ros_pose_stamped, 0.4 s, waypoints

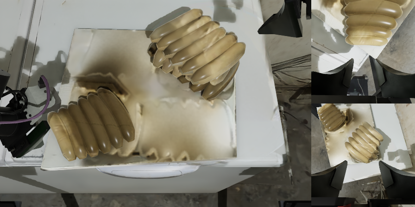R 395 -233 307, 19 81 -56, 98 -22 1, 87. L 190 271 124, 26 -41 -88, -85 -53 0, 58. Camera -3 1 773, 38 -2 -93, 0 -100 2
right_pose: {position: {x: 0.3950, y: -0.2327, z: 0.3066}, orientation: {x: -0.688, y: -0.555, z: -0.368, w: 0.288}}
right_gripper: {position: 0.0870}
left_pose: {position: {x: 0.1898, y: 0.2712, z: 0.1235}, orientation: {x: 0.848, y: -0.468, z: 0.217, w: 0.120}}
left_gripper: {position: 0.0582}

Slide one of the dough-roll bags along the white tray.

right_pose: {position: {x: 0.3906, y: -0.2237, z: 0.3038}, orientation: {x: -0.679, y: -0.556, z: -0.365, w: 0.310}}
left_pose: {position: {x: 0.1887, y: 0.2671, z: 0.1264}, orientation: {x: 0.841, y: -0.475, z: 0.225, w: 0.126}}
left_gripper: {position: 0.0585}
